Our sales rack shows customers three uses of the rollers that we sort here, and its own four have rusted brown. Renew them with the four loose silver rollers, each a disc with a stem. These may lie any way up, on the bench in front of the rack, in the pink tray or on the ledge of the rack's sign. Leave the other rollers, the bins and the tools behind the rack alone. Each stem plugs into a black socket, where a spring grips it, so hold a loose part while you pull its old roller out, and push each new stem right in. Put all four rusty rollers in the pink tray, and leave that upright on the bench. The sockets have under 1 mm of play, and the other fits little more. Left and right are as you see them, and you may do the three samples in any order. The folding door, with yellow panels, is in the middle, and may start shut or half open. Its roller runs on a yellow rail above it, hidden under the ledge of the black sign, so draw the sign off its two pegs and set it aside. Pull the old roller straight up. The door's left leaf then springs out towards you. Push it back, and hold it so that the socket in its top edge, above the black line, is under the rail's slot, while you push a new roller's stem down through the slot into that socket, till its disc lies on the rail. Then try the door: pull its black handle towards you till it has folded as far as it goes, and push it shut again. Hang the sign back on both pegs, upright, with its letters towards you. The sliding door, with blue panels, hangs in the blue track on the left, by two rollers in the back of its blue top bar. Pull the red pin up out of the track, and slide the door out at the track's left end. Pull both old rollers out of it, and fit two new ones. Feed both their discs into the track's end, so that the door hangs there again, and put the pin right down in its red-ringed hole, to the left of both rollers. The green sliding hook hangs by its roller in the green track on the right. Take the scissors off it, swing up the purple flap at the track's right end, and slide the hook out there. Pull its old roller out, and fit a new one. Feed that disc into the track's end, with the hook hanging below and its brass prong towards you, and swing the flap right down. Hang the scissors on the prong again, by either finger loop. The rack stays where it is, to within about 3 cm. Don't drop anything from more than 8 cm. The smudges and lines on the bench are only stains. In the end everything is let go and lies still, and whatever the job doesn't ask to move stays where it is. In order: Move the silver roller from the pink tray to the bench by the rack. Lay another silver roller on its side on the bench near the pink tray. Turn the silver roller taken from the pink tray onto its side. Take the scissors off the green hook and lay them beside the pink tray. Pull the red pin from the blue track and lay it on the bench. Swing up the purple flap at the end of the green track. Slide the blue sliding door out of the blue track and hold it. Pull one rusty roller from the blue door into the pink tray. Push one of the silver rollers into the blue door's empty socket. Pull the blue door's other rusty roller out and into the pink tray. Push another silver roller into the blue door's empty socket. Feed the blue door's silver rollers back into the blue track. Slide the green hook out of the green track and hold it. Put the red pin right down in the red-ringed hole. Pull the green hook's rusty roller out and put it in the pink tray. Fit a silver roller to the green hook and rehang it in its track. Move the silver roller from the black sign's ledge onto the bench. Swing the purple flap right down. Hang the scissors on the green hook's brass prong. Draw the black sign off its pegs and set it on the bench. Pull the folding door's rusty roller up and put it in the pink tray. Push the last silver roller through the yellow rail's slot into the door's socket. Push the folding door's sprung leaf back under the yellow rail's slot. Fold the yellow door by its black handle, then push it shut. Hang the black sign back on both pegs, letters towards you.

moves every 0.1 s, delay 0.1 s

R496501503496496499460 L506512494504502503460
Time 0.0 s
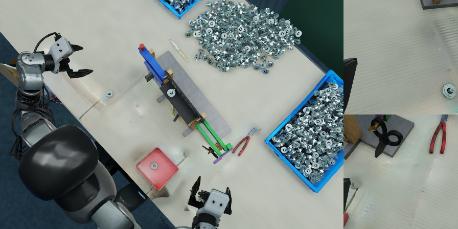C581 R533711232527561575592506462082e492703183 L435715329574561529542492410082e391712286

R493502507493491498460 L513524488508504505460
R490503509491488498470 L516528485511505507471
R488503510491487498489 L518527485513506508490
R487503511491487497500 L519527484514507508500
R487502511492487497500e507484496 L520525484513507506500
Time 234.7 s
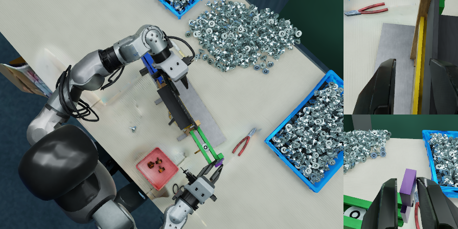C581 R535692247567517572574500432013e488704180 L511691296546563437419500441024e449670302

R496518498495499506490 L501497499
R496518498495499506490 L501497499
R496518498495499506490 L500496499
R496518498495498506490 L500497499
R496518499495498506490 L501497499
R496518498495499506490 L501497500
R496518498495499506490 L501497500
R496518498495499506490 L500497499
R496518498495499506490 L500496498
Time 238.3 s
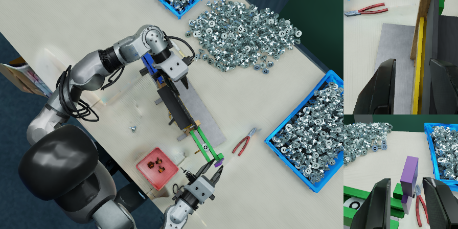C581 R534694247566520573574500433022e488704180 L511691296546563437419500441024e449670302

R501489499 L500497500
R500480499 L501497500
R500482500499493502500 L501497499
R500489500497486504500 L501497499
R503493499496482505500 L500497499
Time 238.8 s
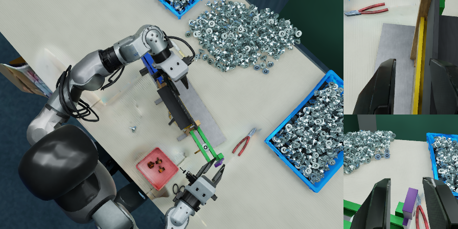C581 R534687248559520578580499439022e492698179 L511691296546562437419500441024e449670302

R504494499495481505500 L500497499
R505495498495480505500 L500497499
R504494498494479505500 L500497499
R505496497496488503500 L500497500
R504499498499495502500 L500497500
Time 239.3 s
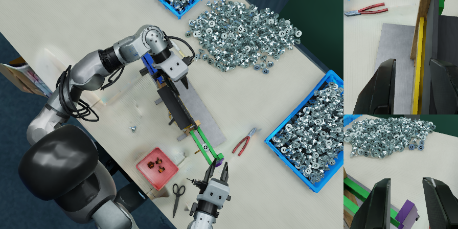C581 R535684248533531589594500465022e496690178 L511691296546563437419500441024e449670302

L500497500
L501497500
L501497500
L501497499
L500497499
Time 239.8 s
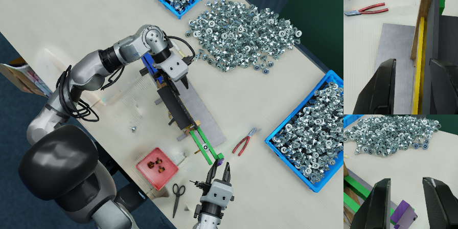C581 R535684248531530590594501467022e497689178 L511691296546562437419500441024e449670302

L500497499
L500497499
L500497499
L500497499
L501497500
L501497500
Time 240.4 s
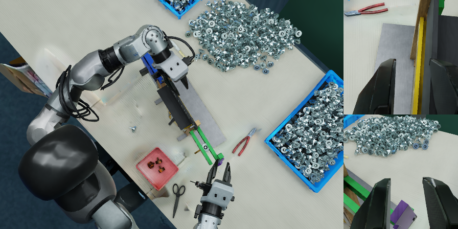C581 R535684248531530590594501467022e497689178 L511691296546563437419500441024e449670302

L500497500
L500497499
L500497499
L500497499
L500497499
L500497500
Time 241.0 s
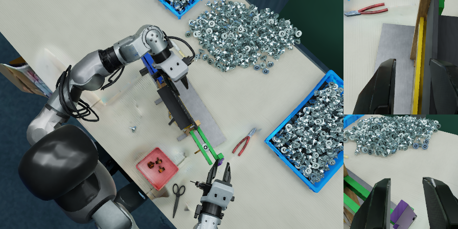C581 R535684248531530590594501467022e497689178 L511691296546563437419500441024e449670302

L501497500
L501497500
L501497499
L500497499
L500497499
L500497499
L500497499
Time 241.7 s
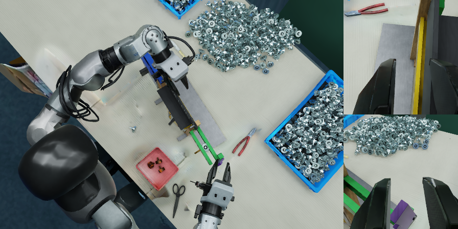C581 R535684248531530590594501467022e497689178 L511691296546562437419500441024e449670302

L500497500
R500500500500500500478 L500497500
R500500500500500500478 L500497500
R500500500500500500491 L501497500
L501497500
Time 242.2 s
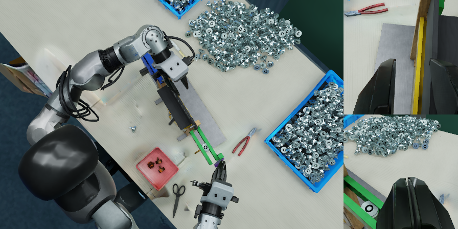C581 R535684248531530590594501467000e497689178 L511691296546563437419500441024e449670302

L500497499
L500497499
R499506500 L500497499
R499512499499500499500 L501497499
R495514497 L501497499
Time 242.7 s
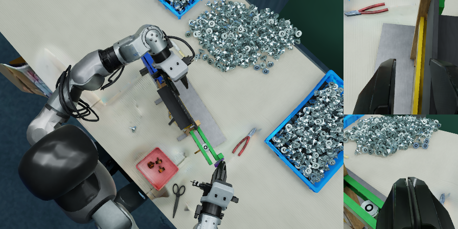C581 R536686248532530590594502466000e496690178 L511691296546563437419500441024e449670302

R490512495 L501497499
R487512493 L500497499
R485515492 L500497499
R489520493 L500497499
R494521495 L500497500
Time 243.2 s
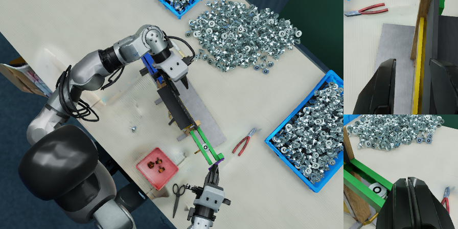C581 R531691245531530590594502467000e490695175 L511690296546562437419500441024e449670302

R497514498 L500497500
R495513499 L500497500
R493512499 L500497499
R493512499 L501497499
R494509500 L500497500
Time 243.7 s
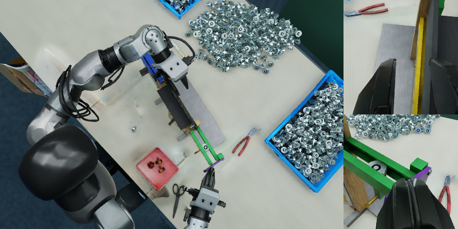C581 R530698243533530589594501465000e485698174 L511690296546562437419500441024e449670302

R495508500 L500498500
R495508500 L500498499
R495508500 L500498500
R495508500 L500498500
R496507501 L500498500
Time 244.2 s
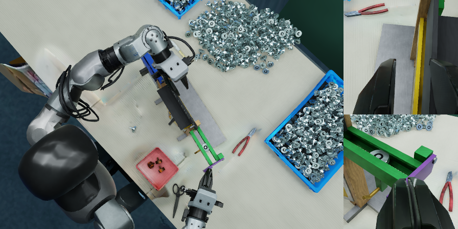C581 R529701242533530590594501465000e482700174 L511690295546563437419500441024e449670302

R496505501 L500498500
R497503501 L500498500
R497502501 L500498500
R497502501 L500498500
R497502501
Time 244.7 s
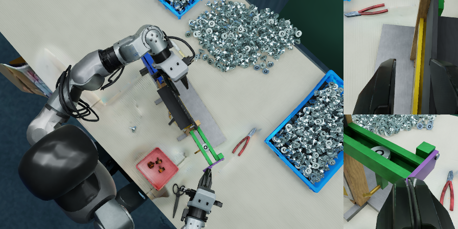C581 R529702242533530590594500466000e481701174 L511690295546562437419500441024e449670302

R497502501
R497502501
R497502501
R497502501
R497502501
R497502501
R497502501
R497502501
R498502501
R499502500
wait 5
R498497503497499500500
R497493507494498499500
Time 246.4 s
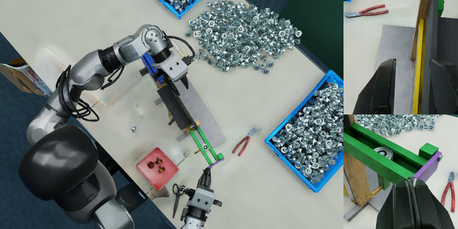C581 R528702243532531590594499467000e483699174 L511690295546562437419500441024e449670302

R494496510488497499500
R492497511485496497500
R492498512483496496500
R492499512483496496500
R492501511483496497500
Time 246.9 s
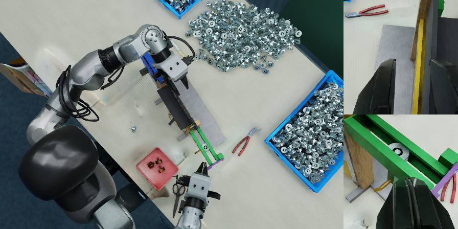C581 R525702248528551581596488475000e492690176 L511690295546562437419500441024e449670302

R491503510483495498500
R494505509486496499500
R497508507490498500500
R499512506495500500500
R501513505
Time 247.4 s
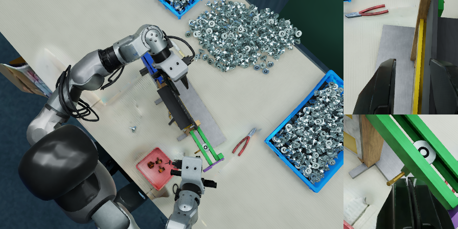C581 R521706251524568570597481485000e501680180 L511690295546562437419500441024e449670302

R505506507
R509499509503501498500
R511495509502501498500
R512494509503501498500
R513494509502501498500
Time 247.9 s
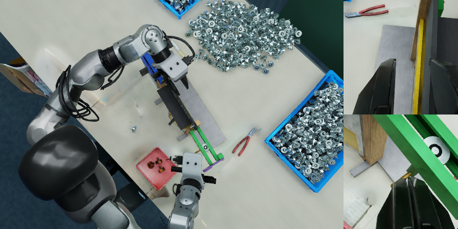C581 R522709253522568569597483486000e502679181 L511690295546562437419500441024e449670302

R512493510503501498500e504490505
R512493510502501498500
R514492510504502498500
R514489509504502496500
R515488509505503495500
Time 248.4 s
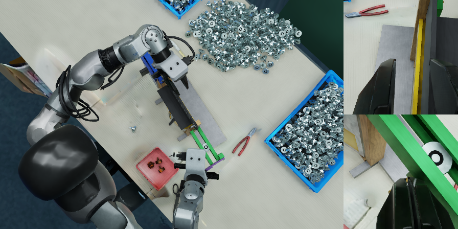C581 R523711255519571568598485488000e503676183 L511690295546562437419500441024e449670302

R516487509505503494500
R517487510505503495500
R518486510505502494500
R518486510505502494500
R516486510505502494500
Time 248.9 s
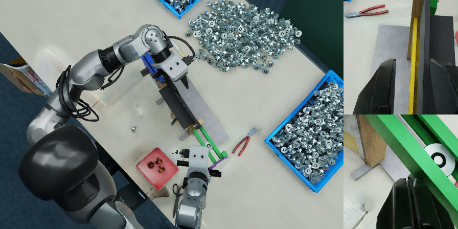C581 R525712257519571568598486488000e505676185 L511690295546562437419500441024e449670302

R514486508505503495500
R513486507505503495500
R512486506505502495500
R511486506505502494500
R511485506505502494500
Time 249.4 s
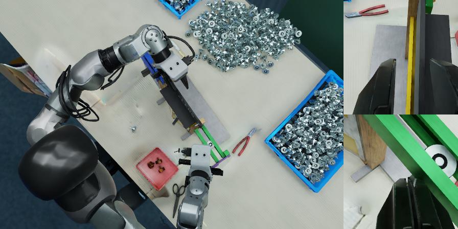C581 R526712258519571568598486487000e505676186 L511690295546562437419500441024e449670302

R511485506504502494500
R511485506504502494500
R511486505505502494500
R511485506505502495500
R511485506505502494500
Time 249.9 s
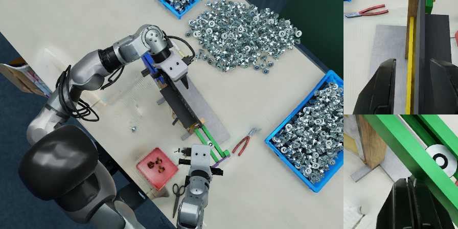C581 R526712258519571568598486488000e505675186 L511690295546562437419500441024e449670302

R511485506505502494500
R511485506505502494500
R511485506505502494500
R511485506505502494500
R504485500505502494500 L499498493499503499500
R496485495505502494500 L498497486499507498500
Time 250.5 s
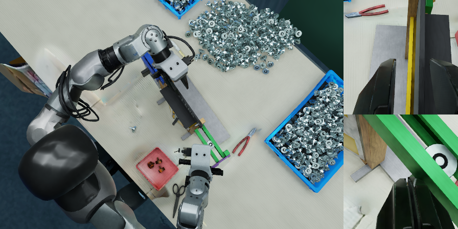C581 R527712257520570568598485486000e504676185 L511690295546562437419500441024e449670302

R491475490505501495500 L499497487499506499500
R490464489505499496500 L499499493499503500500
R488476484499500498530 L500500497
R483494480493501501530
R483505482491502503521
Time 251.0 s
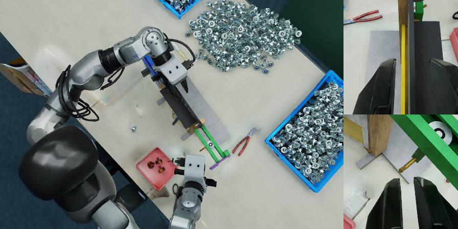C581 R520708248521574564598484486025e501676180 L510689292544561434416501445024e449670302

R485514483490502503500 L500500498
R488521484490502503500 L500500498
R488527483489502504500
R493518490493502503500
R495520490493502503500
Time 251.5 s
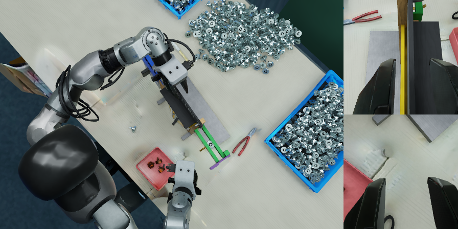C581 R514718240517585550598489485030e499675179 L510689292544561434416501446024e449670302

R496526487491502503500
R495532484489502504500e501492501
R499522490493502501500e501491502 Le498495500
R500521488492503502500 Le498494500
R500524485491503503500
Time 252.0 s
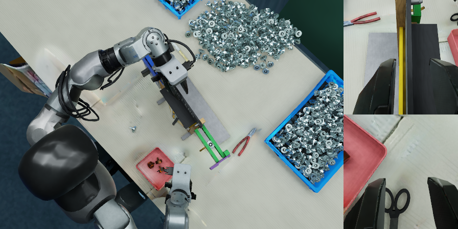C581 R510730233512593536599493485030e500673180 L510688291543561433416501446024e449669302

R499527481489504504500 L500502502
R500524478488504504500 L500501503
R499520476487504504500 L500500503
R499517476488504504500 L500500502
R500511483492504502500 L500500502
